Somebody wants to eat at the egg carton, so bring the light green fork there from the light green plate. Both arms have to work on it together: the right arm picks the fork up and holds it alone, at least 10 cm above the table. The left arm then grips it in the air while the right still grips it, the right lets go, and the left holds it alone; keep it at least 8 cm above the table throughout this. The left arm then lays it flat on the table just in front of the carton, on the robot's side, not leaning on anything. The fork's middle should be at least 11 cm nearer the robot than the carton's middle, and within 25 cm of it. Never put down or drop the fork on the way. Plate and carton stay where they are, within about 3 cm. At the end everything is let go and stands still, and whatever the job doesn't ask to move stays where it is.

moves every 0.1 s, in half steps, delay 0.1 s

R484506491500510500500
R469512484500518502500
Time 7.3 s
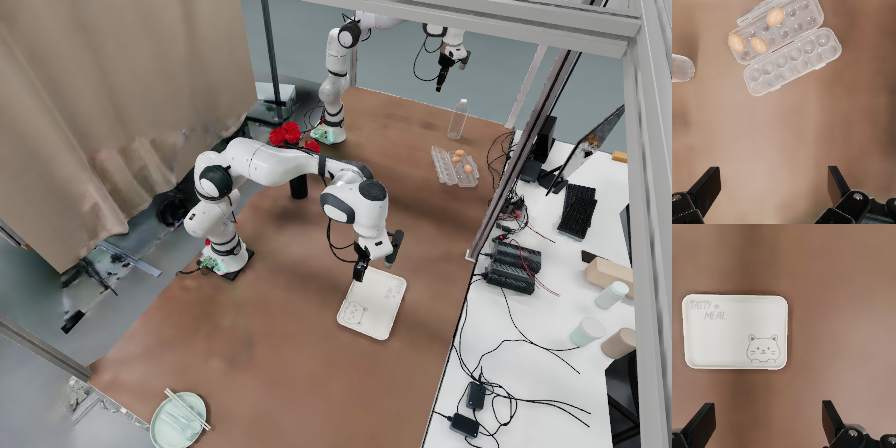C549 R520739412500600500463500407087e416682470 L625722666499600503460502408088e520675715

R434526464502540502500
R403534449502556502500
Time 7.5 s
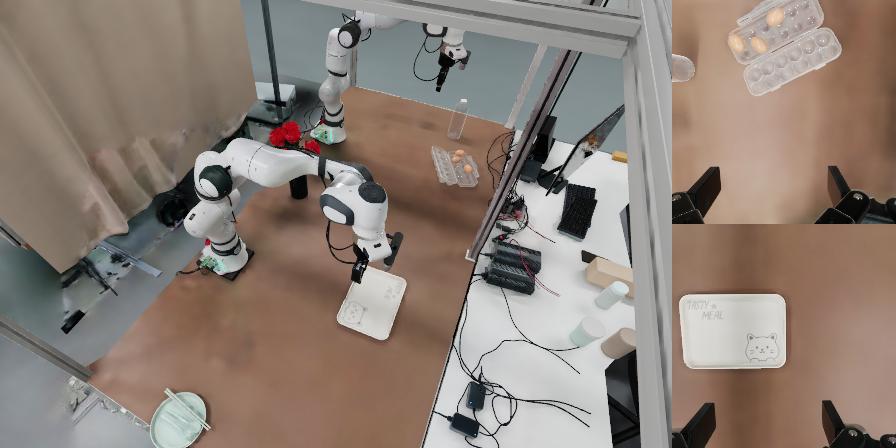C549 R518741411499600500459500409087e416681470 L625722666499600503460502408088e520675715

R369542437502574502500
R347544435504584502500
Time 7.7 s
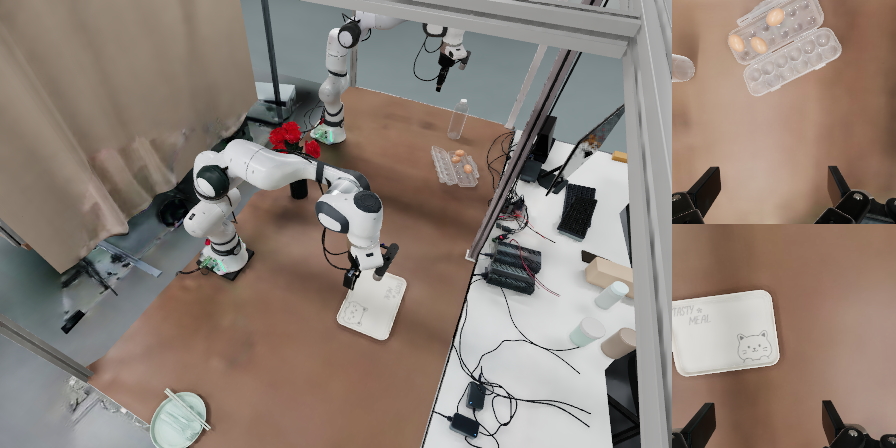C549 R513744405497600501446499416087e414681469 L625722666499600503460502408088e520675715

R337546439506588500500
R337548443506590498500
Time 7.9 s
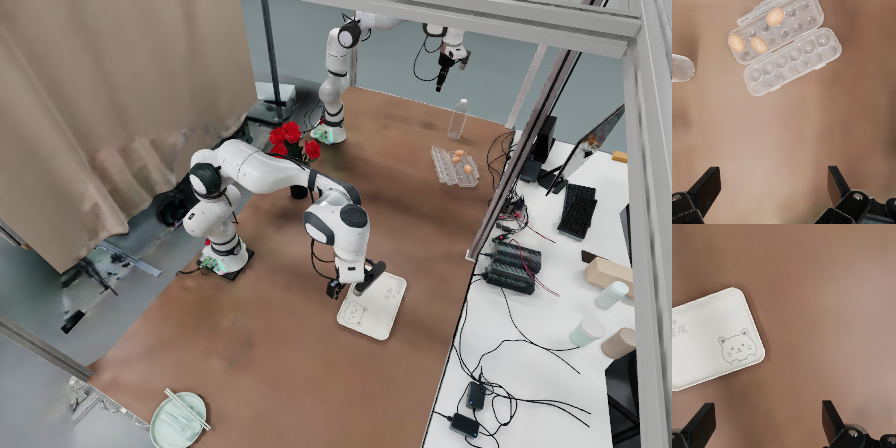C549 R502748398495600502429498429087e409679469 L625722666499600503460502408088e520675715

R343550447506592496491
R348550452508592496491
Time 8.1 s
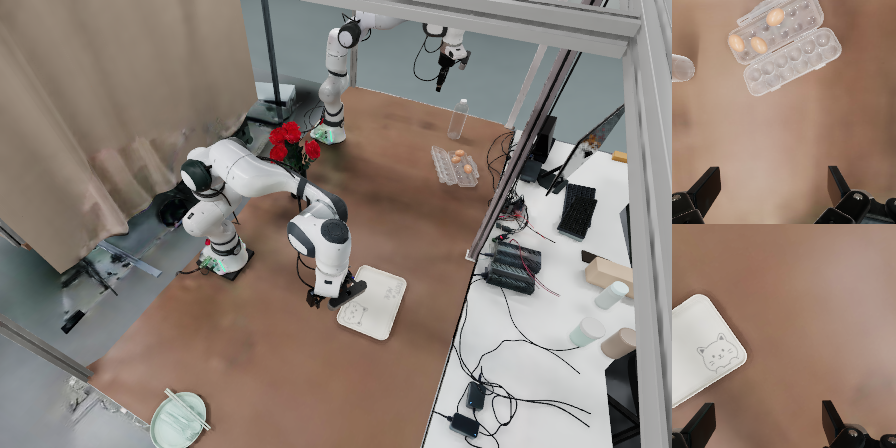C549 R489752391494600503415497447087e405677469 L625722666499600503460502408088e520675715

R352550452508592494482
R357550450508592492491
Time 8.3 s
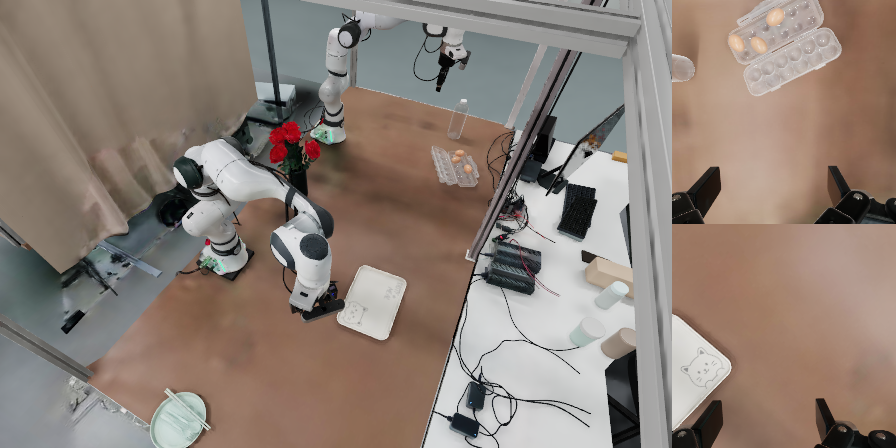C549 R477757385494600506405496468078e400675470 L625722666499600503460502408088e520675715

R359550448508592492482
R359550446506594492491
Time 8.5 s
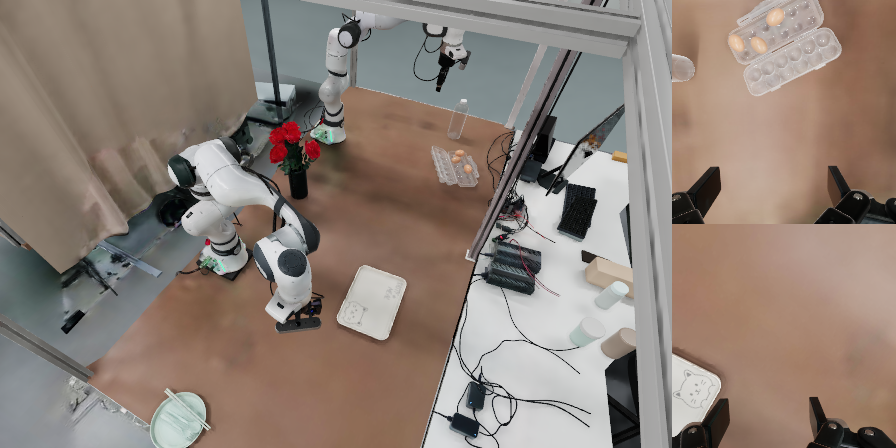C549 R465762380496600508400496491069e397675469 L625722666499600503460502408088e520675715

R363548446507594490483
R365548444507594490491
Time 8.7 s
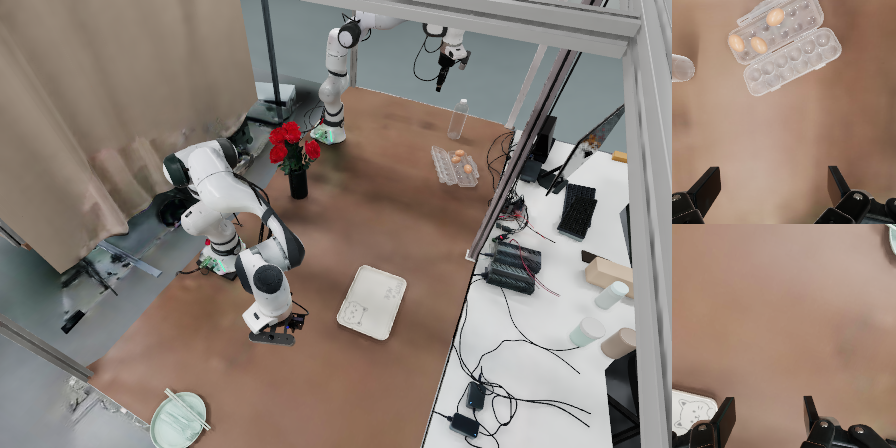C549 R453766374498599510401496515060e395674468 L625722666499600503460502408088e520675715

R367546445505592488483
R369546441505592488491
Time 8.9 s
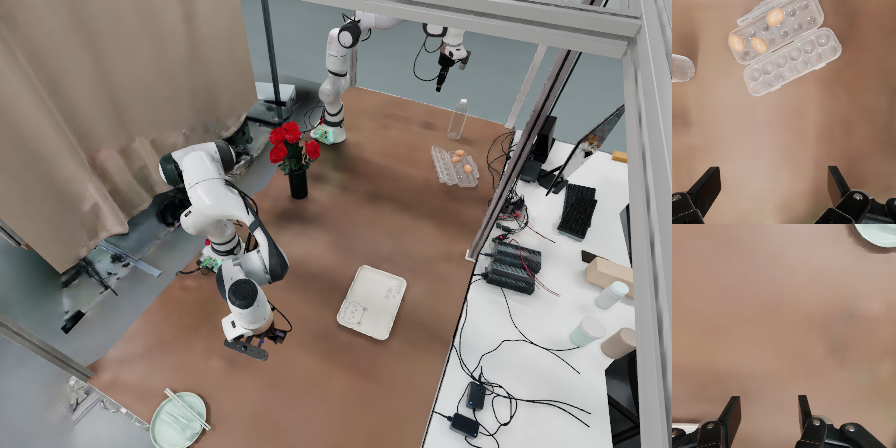C549 R442771368501599512407497538051e393674467 L625722666499600503460502408088e520675715

R371548437505592488483
R372554431505594488491
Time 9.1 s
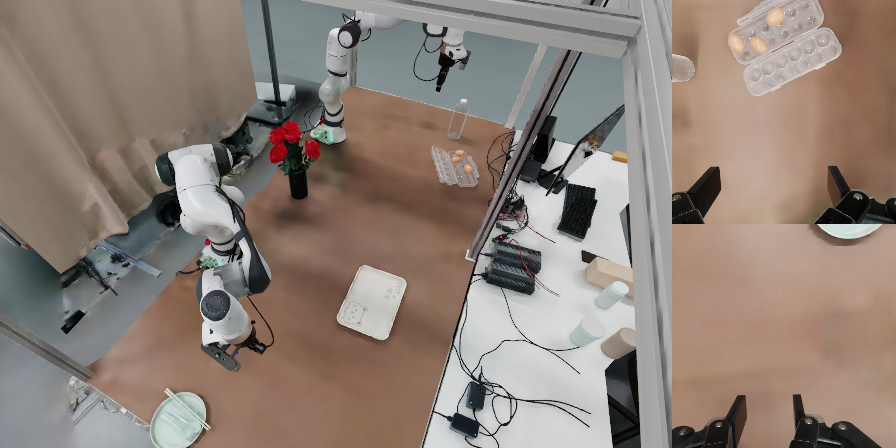C549 R430775363506599512419498558042e390674466 L625722666499600503460502408088e520675715

R372560425505594490483
R372566419503594490491
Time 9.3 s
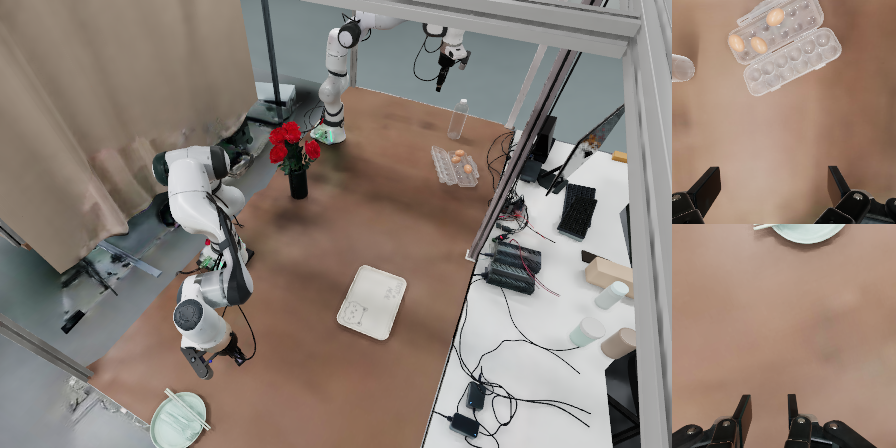C549 R419778358511599511435499576033e389675464 L625722666499600503460502408088e520675715

R374572417502592492487
R374576417502592492495
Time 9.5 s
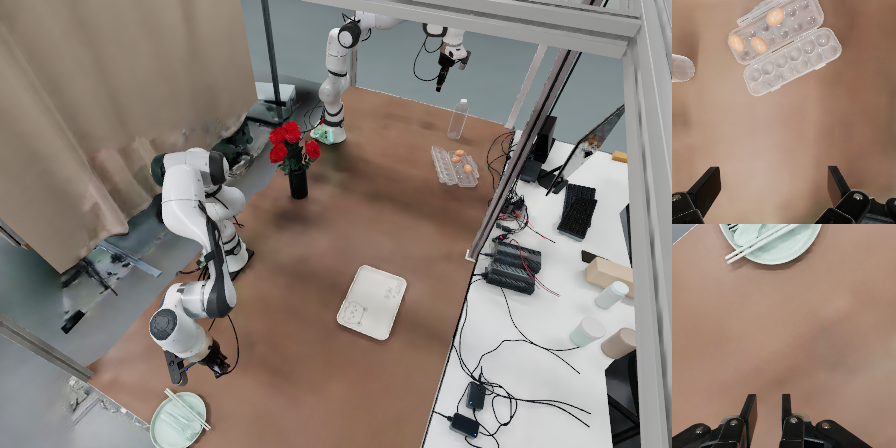C549 R408783353516598508454500589025e388676460 L625722666499600503460502408088e520675715

R377580415502592492495
R375580413500594492500
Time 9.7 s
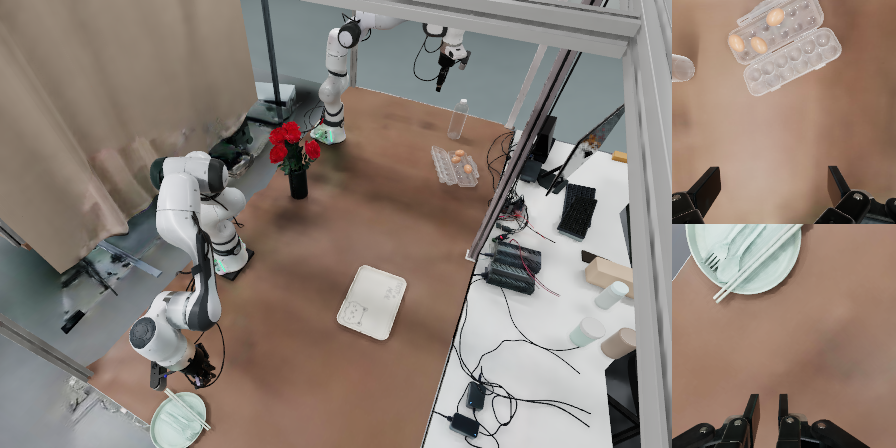C549 R398789347519598505476500597020e388678456 L625722666499600503460502408088e520675715

R375584409498594492500
R375586407498592492500
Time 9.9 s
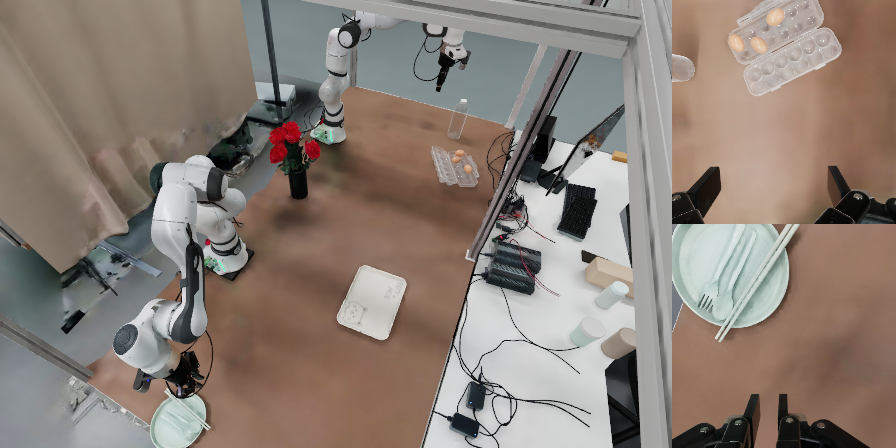C549 R388795342522598500500500600020e389680451 L625722666499600503460502408088e520675715

R379596407498582494500
R381604409498572496500
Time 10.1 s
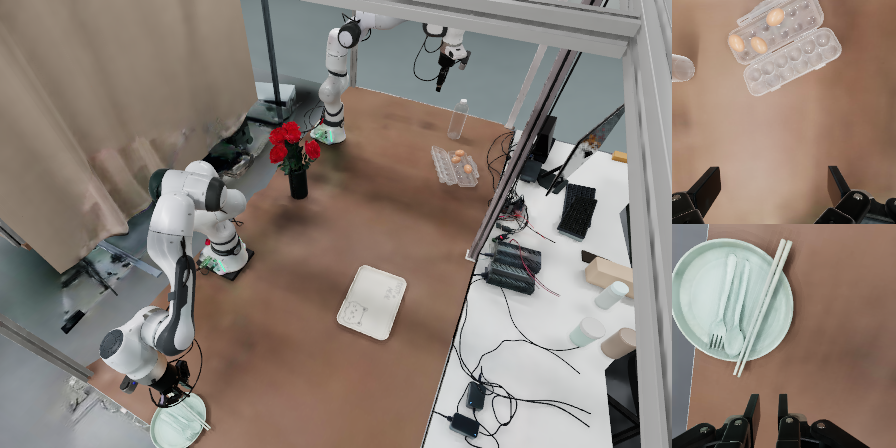C549 R378802337523597495523500597020e389684445 L625722666499600503460502408088e520675715

R395610414498548498500
R408612421498526498500
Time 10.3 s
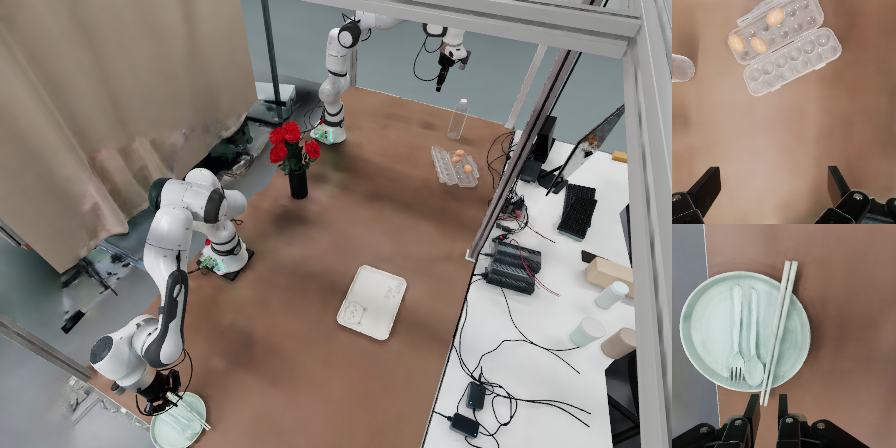C549 R368810332523597491539500592020e388689439 L625722666499600503460502408088e520675715

R438596432498512498500
R459576444
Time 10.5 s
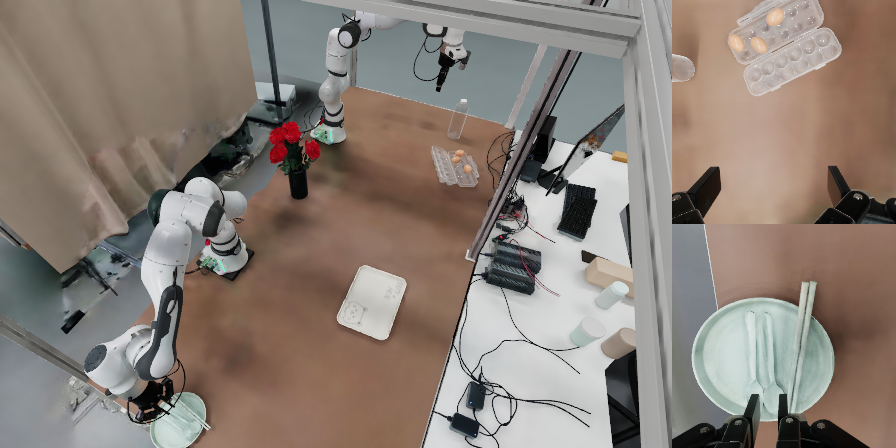C549 R361818329522597490546499589020e388695432 L625722666499600503460502408088e520675715

R480544457
R496516466
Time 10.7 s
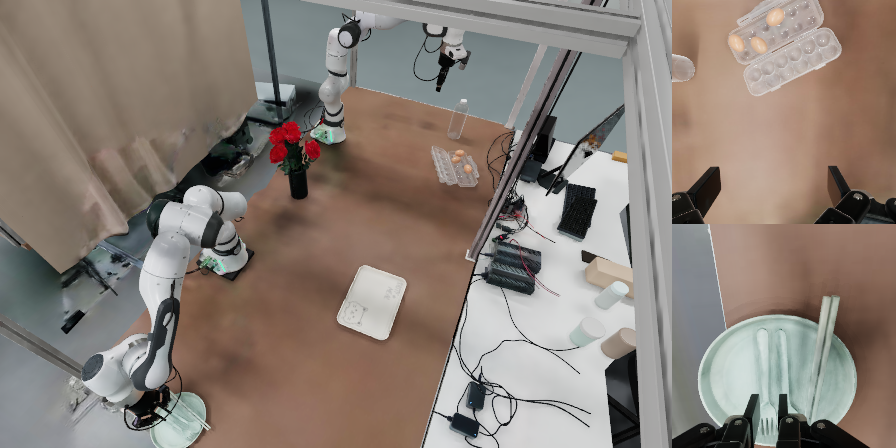C549 R357825326522597490547498588020e386700427 L625722666499600503460502408088e520675715

R504496472
R505488476494500498500
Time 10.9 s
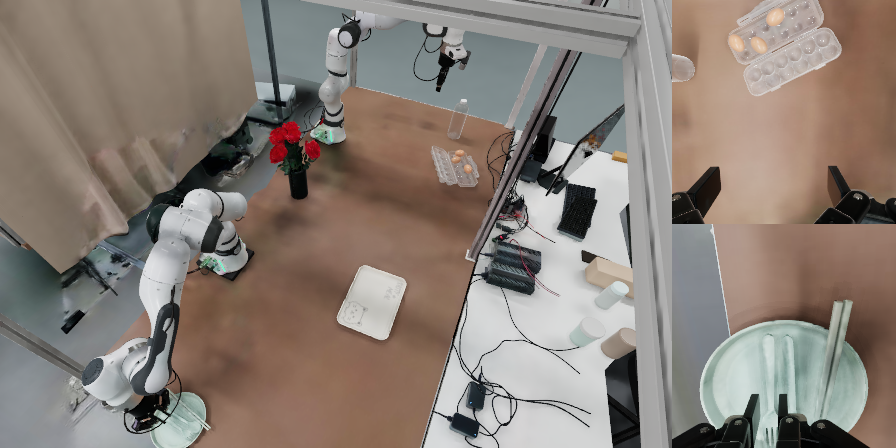C549 R357827325522597490547498588020e386702426 L625722666499600503460502408088e520675715

R505490480
R503494486
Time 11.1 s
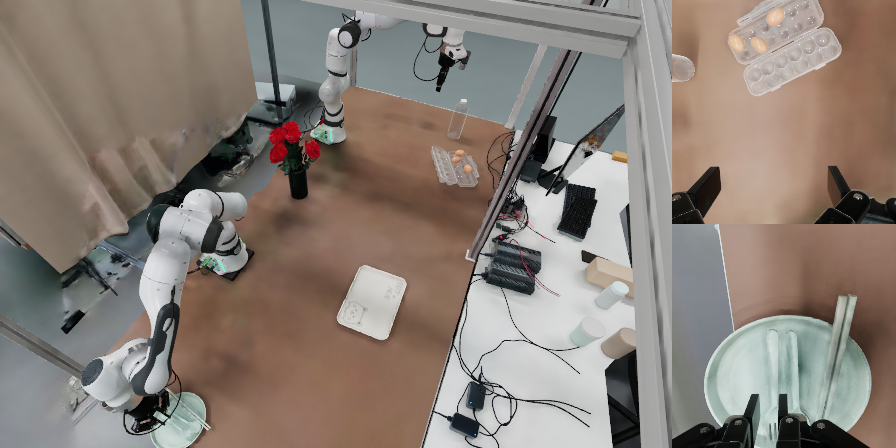C549 R357826324522597489547499588020e386702426 L625722666499600503460502408088e520675715

R500498494
hold
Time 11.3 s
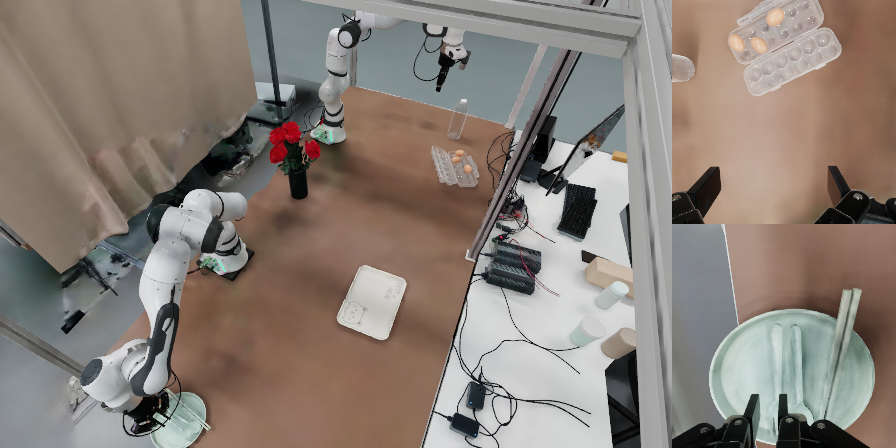C549 R358825323522597488547500588020e386702426 L625722666499600503460502408088e520675715

R498504500
R498504500
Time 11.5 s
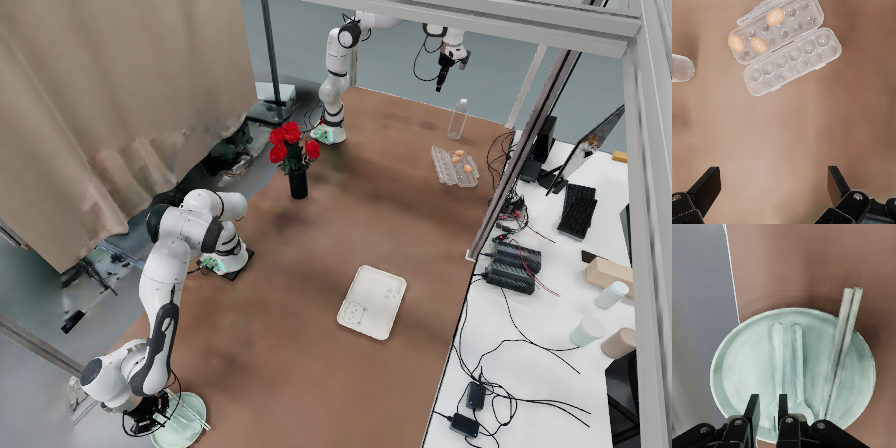C549 R358825322523597488547500588020e386702426 L625722666499600503460502408088e520675715

hold
hold
hold
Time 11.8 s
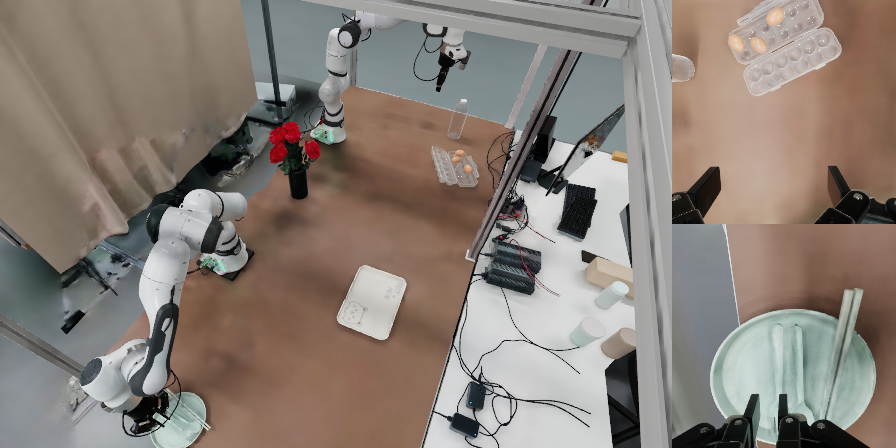C549 R357826323523597488547500588020e386702425 L625722666499600503460502408088e520675715

hold
hold
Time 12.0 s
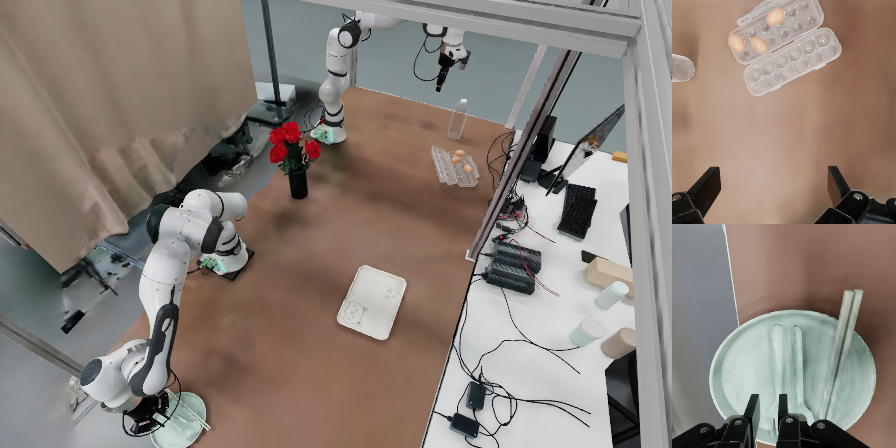C549 R357826323523597488547500588020e386703425 L625722666499600503460502408088e520675715

hold
R504508500
R506518502
R510536503500502500500
R512550503500504500500
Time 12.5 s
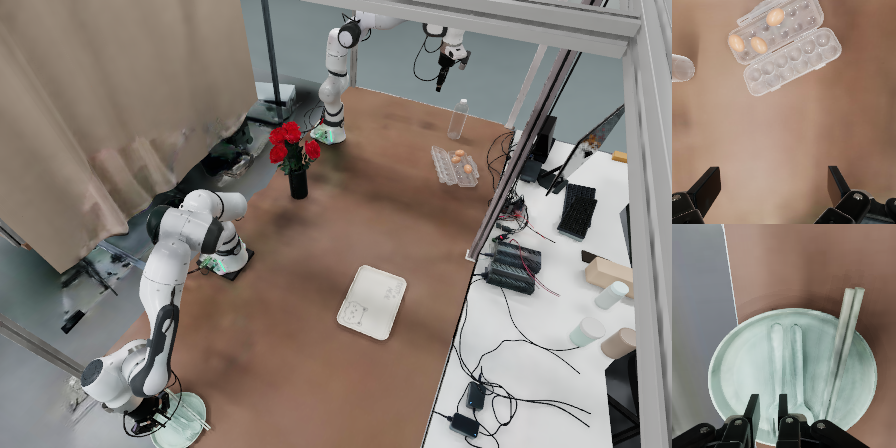C549 R358827322523597488547500588020e386703425 L625722666499600503460502408088e520675715

R508550504
R504546504
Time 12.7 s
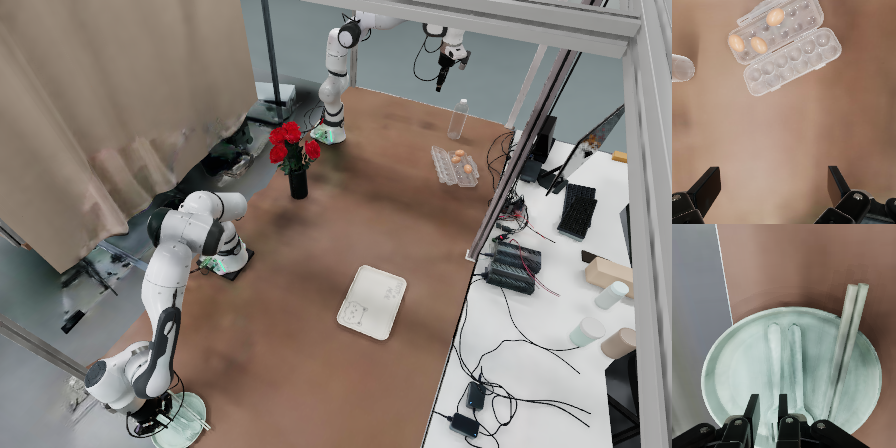C549 R359830322523597488548500588020e387705424 L625722666499600503460502408088e520675715

R500534504
R498522500
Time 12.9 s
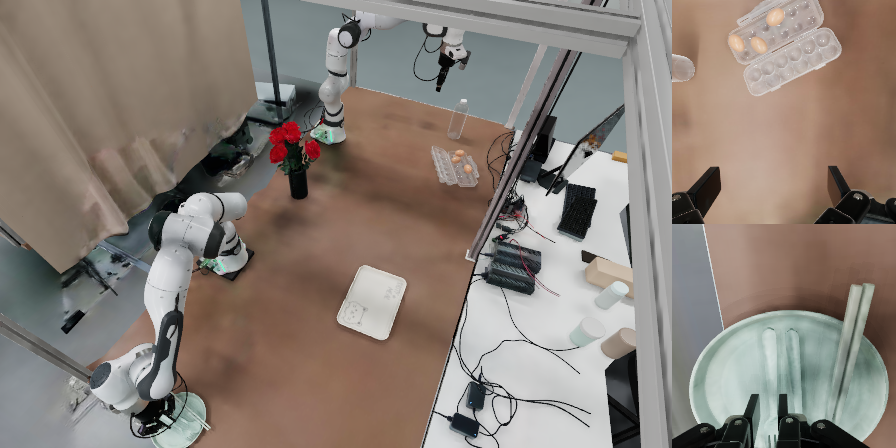C549 R360835323523597488548499587020e387707423 L625722666499600503460502408088e520675715

R498518498
R498516498
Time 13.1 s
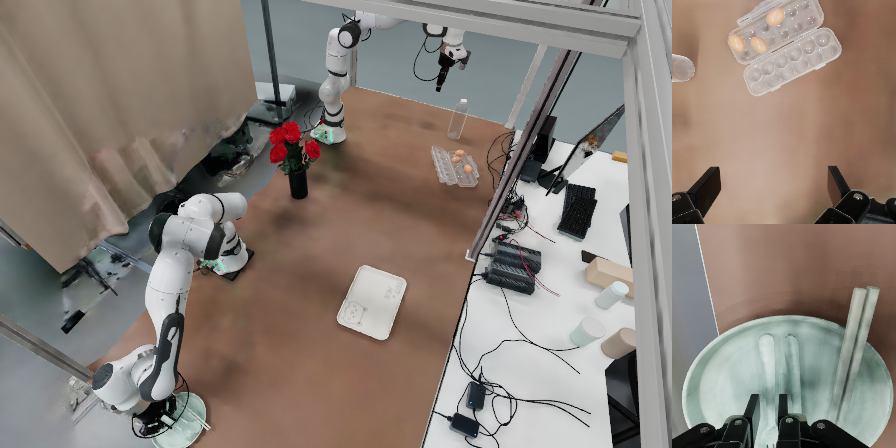C549 R359837323523597488549499587020e387708422 L625722666499600503460502408088e520675715

R498518498
R498520498
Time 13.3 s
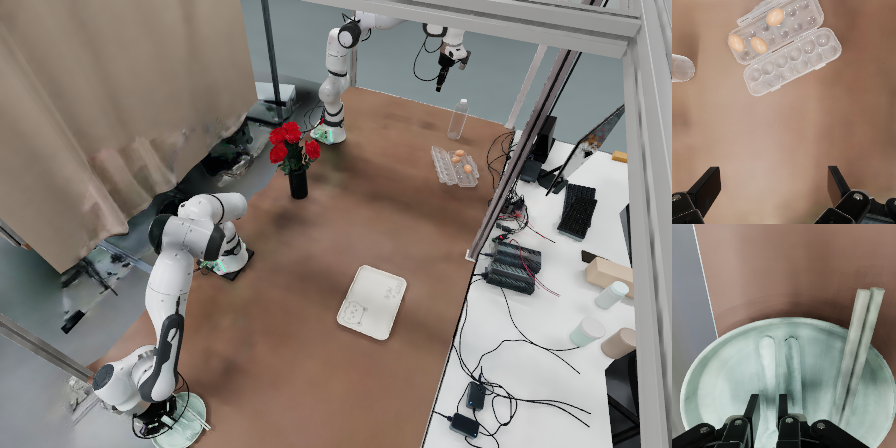C549 R359838323523597488549499587020e387708422 L625722666499600503460502408088e520675715

R500514498
R500508498
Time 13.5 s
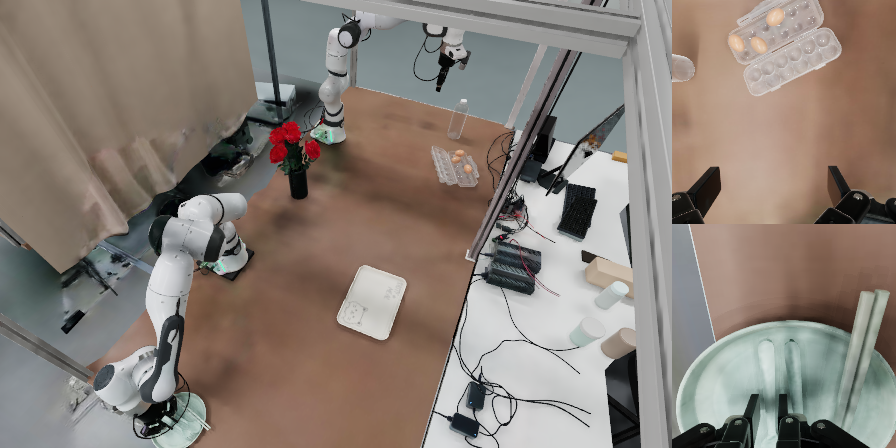C549 R359839323523597488549499587020e387709421 L625722666499600503460502408088e520675715

hold
hold
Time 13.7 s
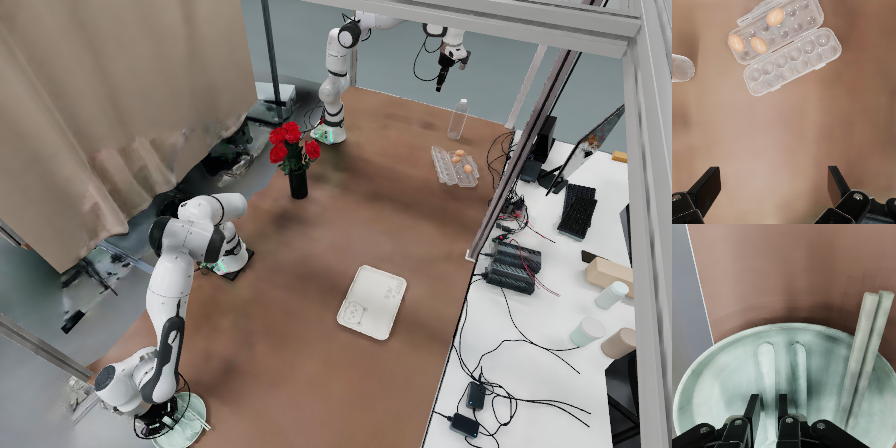C549 R359840323523597488549499587020e387710421 L625722666499600503460502408088e520675715

hold
hold
R500498500500500500480
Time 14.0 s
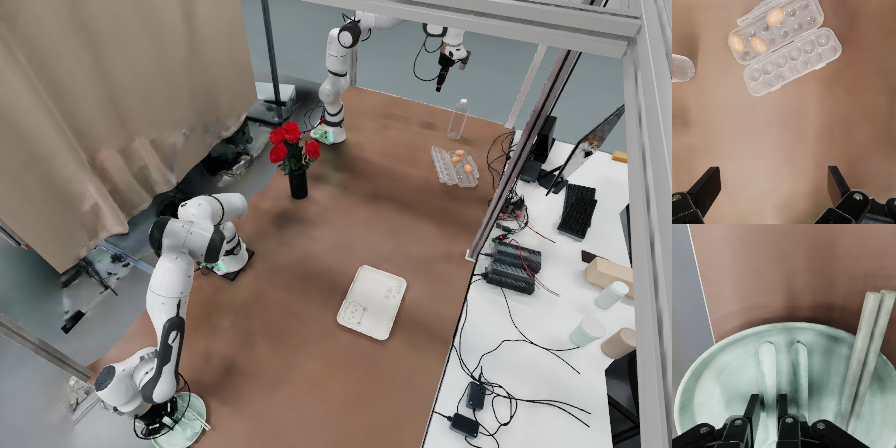C549 R359840323523597488549500587020e387710421 L625722666499600503460502408088e520675715

R500498500500500500480
R500498500500500500481
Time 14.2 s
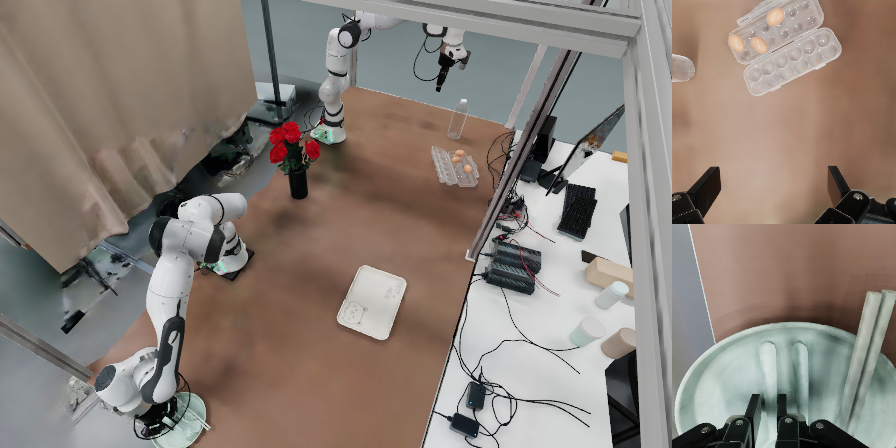C549 R359840323523597488549500587013e387710421 L625722666499600503460502408088e520675715

R500498500500500500491
R500498500500500500491
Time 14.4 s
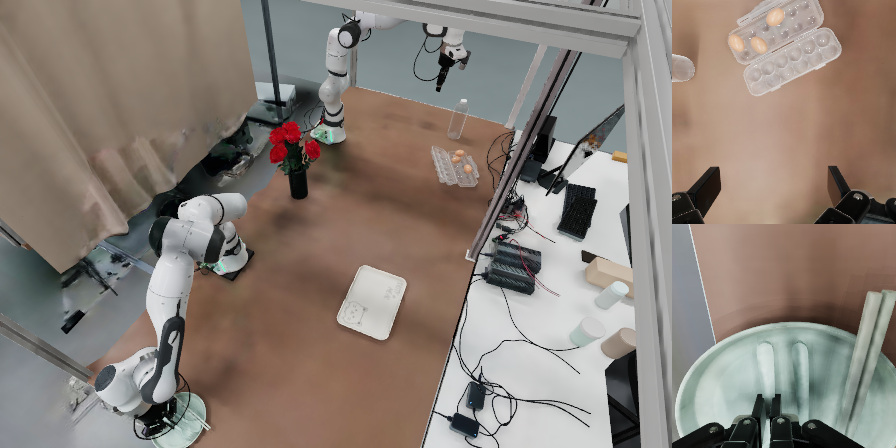C549 R359840323523597488549500587009e387710421 L625722666499600503460502408088e520675715

R500498502500500500491
R500480502
R500462502
R502418502
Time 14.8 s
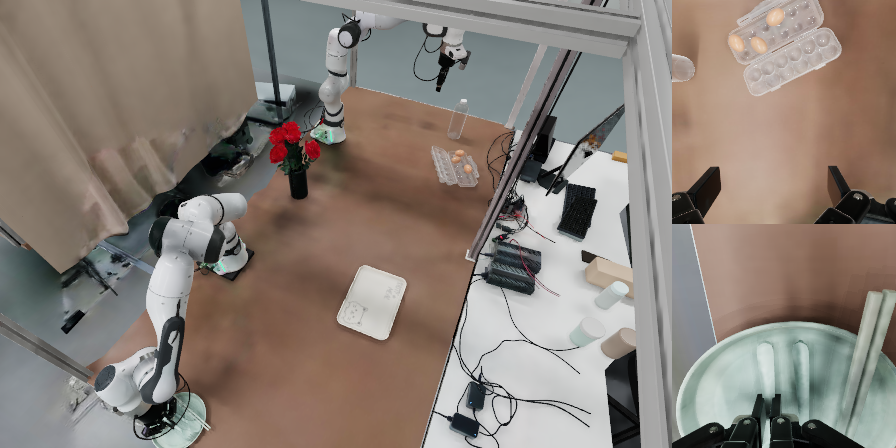C549 R359840323523597487549500587009e387709421 L625722666499600503460502408088e520675715

R502376506
R509336519504492500491
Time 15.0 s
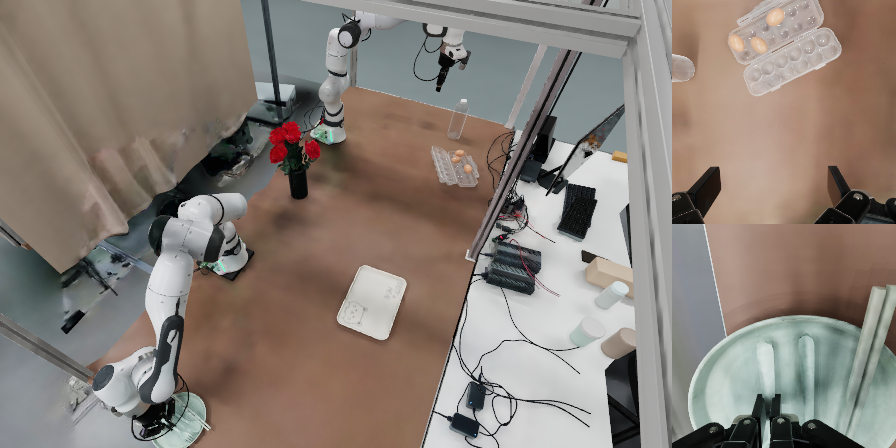C549 R359836321523596486548502587009e387708422 L625722666499600503460502408088e520675715

R516312533506484500491
R552332569508478500491
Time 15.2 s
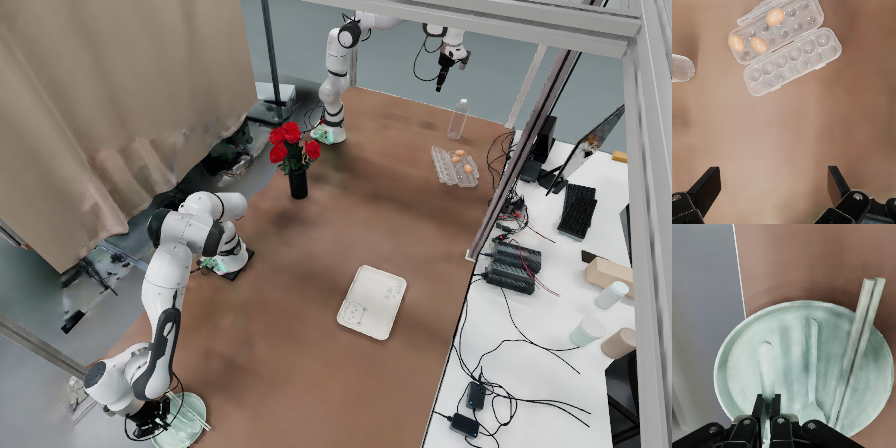C549 R359825319523596485546503589009e387703425 L625722666499600503460502408088e520675715

R585362601508476500491
R617416635508474502491
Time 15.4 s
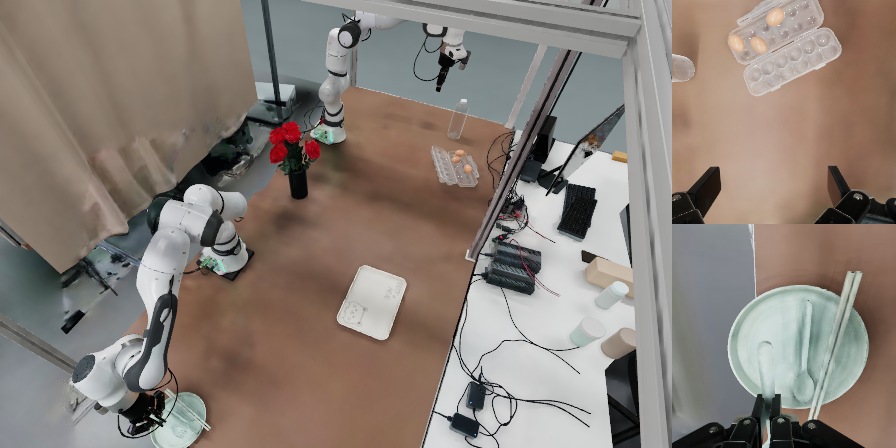C549 R362811320524596486540503592009e387697430 L625722666499600503460502408088e520675715

R638456656510472503491
R643484666508470502491
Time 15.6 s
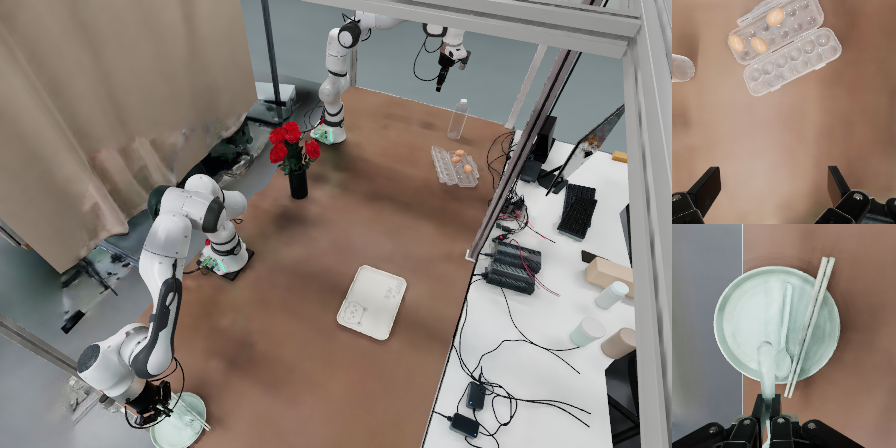C549 R371804326525596489533503594009e388690438 L625722666499600503460502408088e520675715

R639496666506470502491
R633498664504470502491
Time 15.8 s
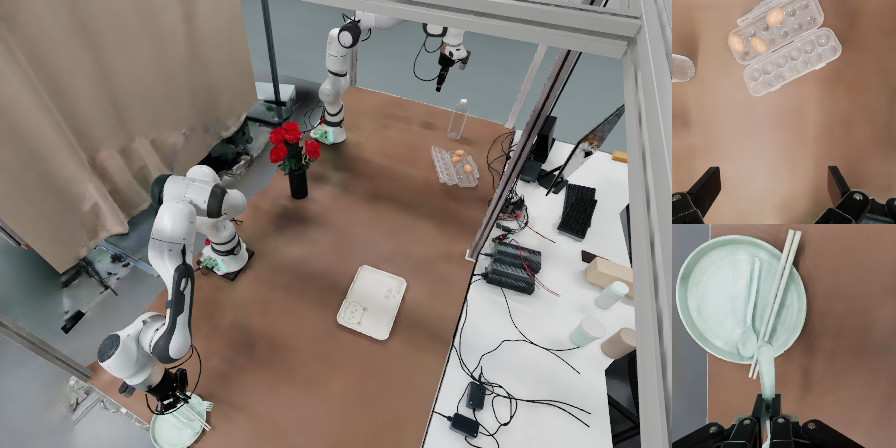C549 R382804336526596492525501597009e390685445 L625722666499600503460502408088e520675715

R629496659504470502491
R629492657504470502491
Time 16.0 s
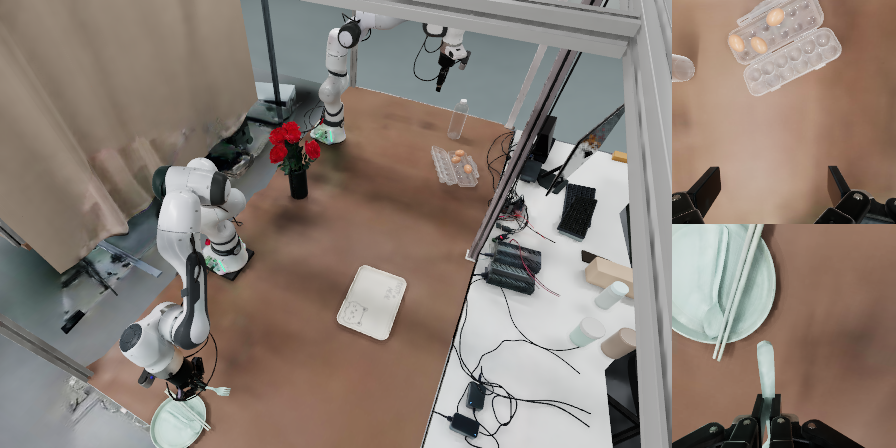C549 R393804345526596495516501599009e391681452 L625722666499600503460502408088e520675715

R632490654502470502491
R632488654502470500491
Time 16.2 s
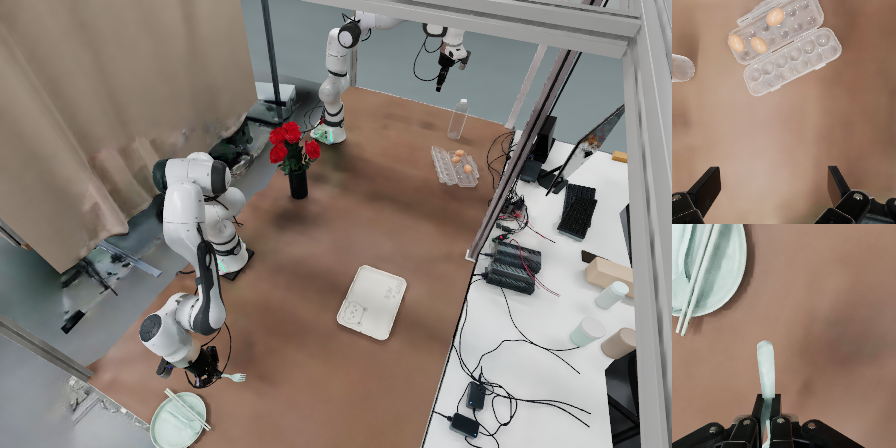C549 R403805354526597498508500600009e390677458 L625722666499600503460502408088e520675715

R630488651500470500491
R626490653500470500491
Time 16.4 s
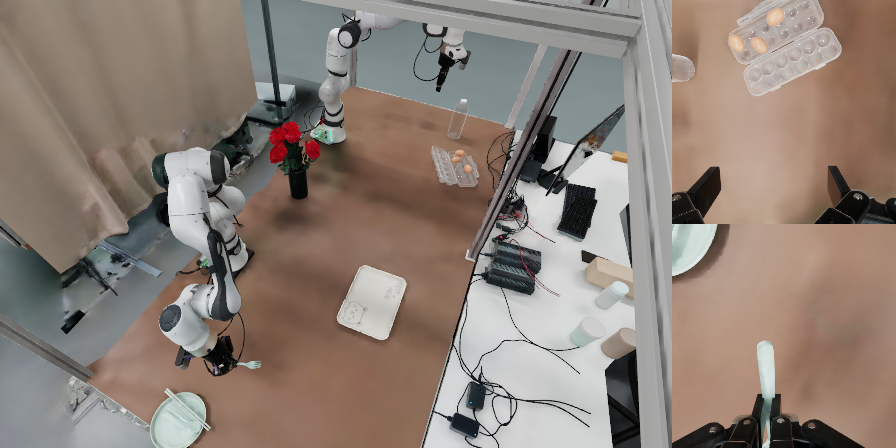C549 R414805364526596500499500600009e389675463 L625722666499600503460502408088e520675715

R622490653500470502491
R618492655500470502491
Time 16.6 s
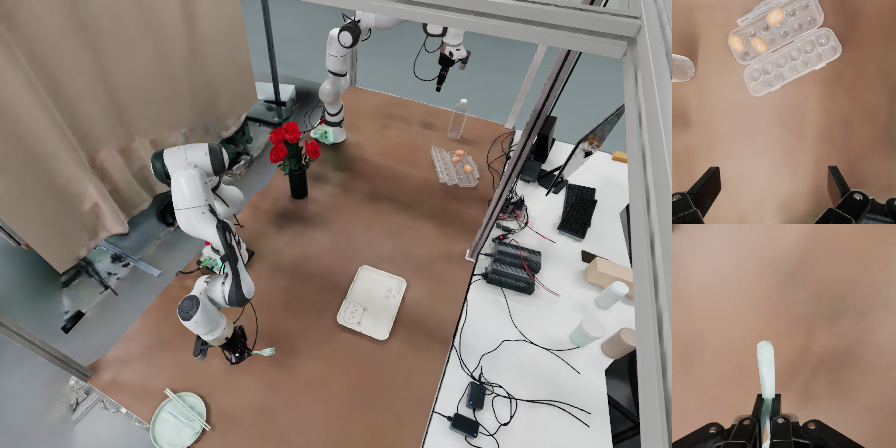C549 R425805373527596502491500600009e387673468 L625722666499600503460502408088e520675715

R613492657500470502491
R609492656500470502491
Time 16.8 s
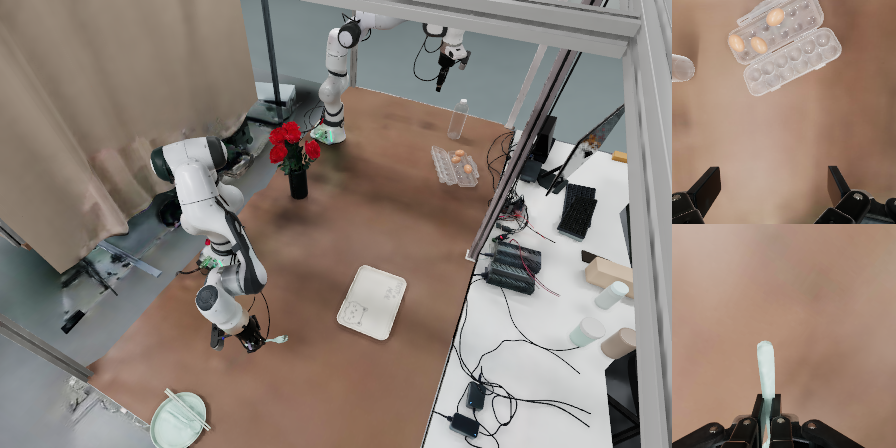C549 R435805383526596505483500598009e386672472 L625722666499600503460502408088e520675715

R603492658498470502491
R599492658498470502491 L491508489500494502500
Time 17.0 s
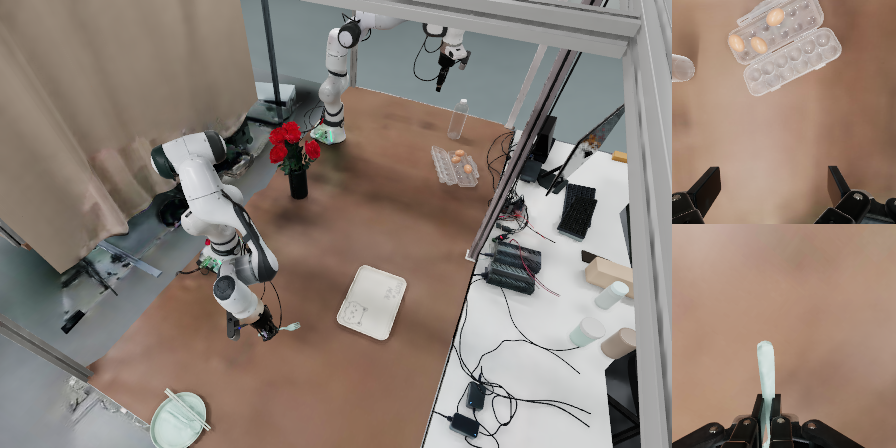C549 R445805394526596507474499597009e385671475 L625722666499600503460502408088e520675715

R595492658498470502491 L483514479498488504500
R591494659498470504491 L462532456496474506500
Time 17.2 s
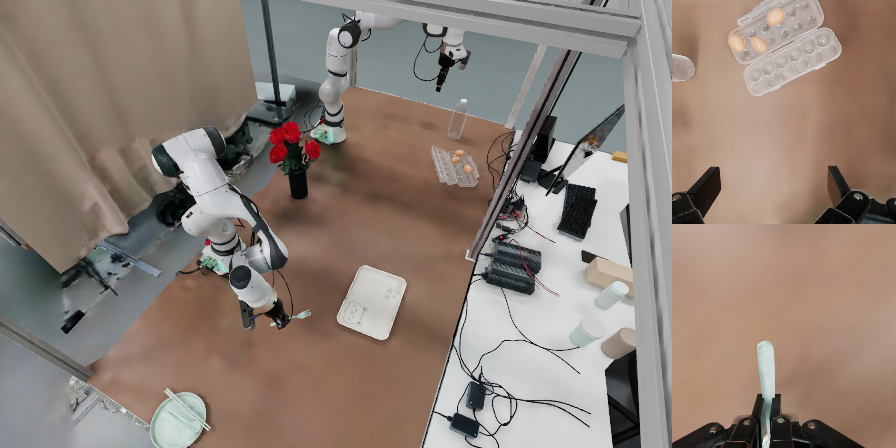C549 R455805404525596510466500594009e385671478 L625723666499600503461502408088e520675715

R589494657498472504491 L444546433493464510500
R587494657498472502491 L425560412493454512500
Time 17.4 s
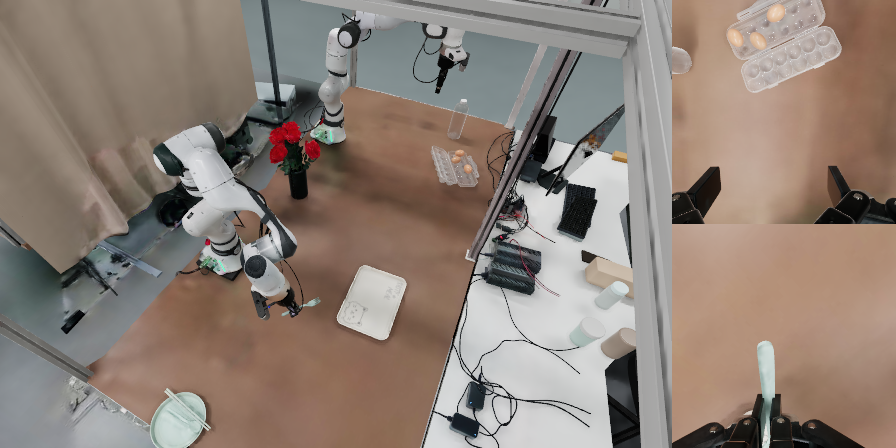C549 R463805415524596512458499591009e385670480 L623725663497600503467501406088e520675715

R587494657498472502491 L413566403491448512500
R585496657498472500491 L407568401491444514500
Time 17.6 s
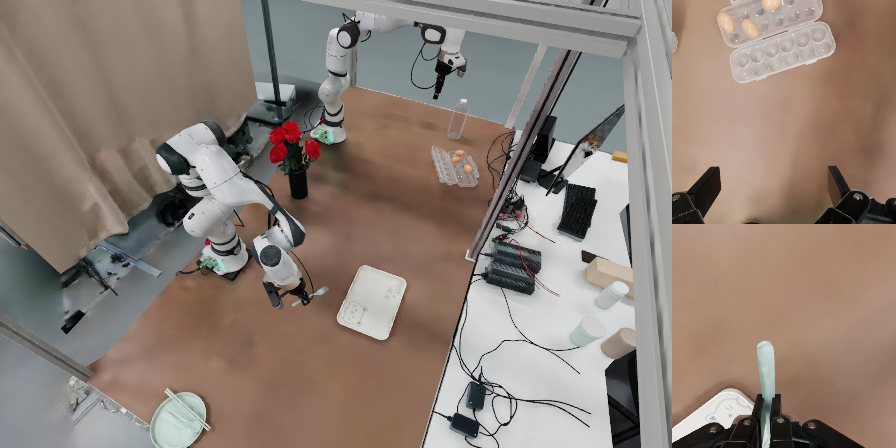C549 R472805427523597513451500587009e386670482 L619729656494600501478499403088e520675714

R585496659500472500491 L403568404491442514500
R583498659500472500491 L401564408489440513500
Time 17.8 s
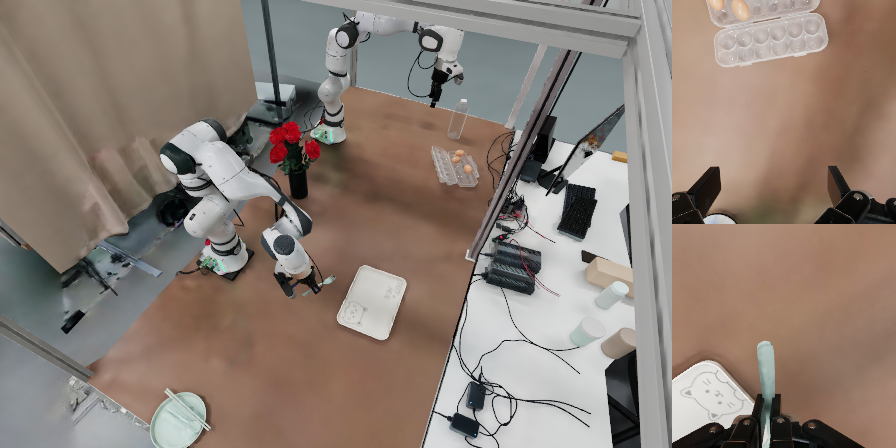C549 R479804438521597515443500582009e387670484 L613735648490599498492497400088e519675713

R585500657500472500491 L401562410489440511500
R590502653500474502491 L401562412489440511490
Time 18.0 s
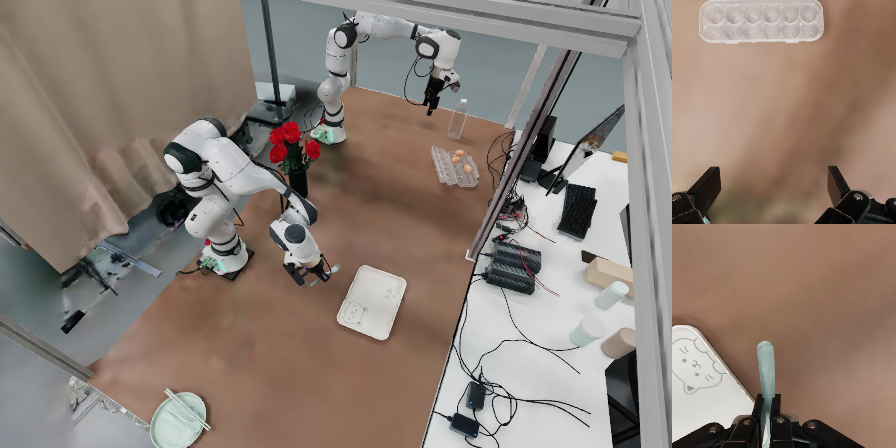C549 R486804450520597516436501577009e389670485 L606741640486599494507495400088e518674712

R594506651502474502491 L399562414491440512490
R598510650502474502491 L399562414491440512485
